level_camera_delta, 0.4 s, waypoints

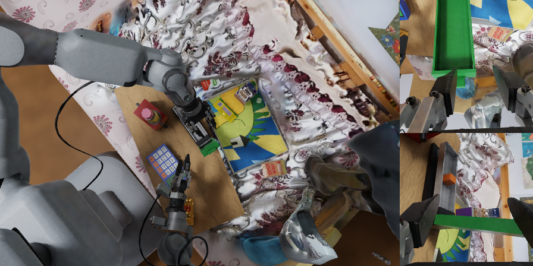R -70 1144 -36, 13 35 93, 38 -88 28, 73. L 14 1033 52, 38 78 -49, 80 0 60, 39. Camera 1390, -1 100 5, 100 1 0

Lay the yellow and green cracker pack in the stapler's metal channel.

R500500500500500500499 L527633591509491505526
